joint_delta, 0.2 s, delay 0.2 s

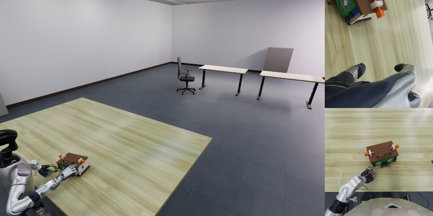R joints 39 -47 -20 -41 -34 8 -16, 243 -251 215, 73 29 -62, 68 -20 70, 43, tips -2 68 136, 0 125 134, -12 81 87, -26 81 86, -39 85 77. L joints 13 27 -20 -24 -106 16 57, 242 74 71, 88 -48 0, -1 -2 -100, 36, tips 1 73 135, 0 124 135, 12 82 88, 27 82 88, 40 85 79. Camera -206 -1270 1109, 76 50 -41, 55 -84 0

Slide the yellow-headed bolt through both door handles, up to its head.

R500500500500500500500502t500501500i500499500m500500500r500500500 L490502504502492502508464t500500500i500500500m500500500r500500500l500500500
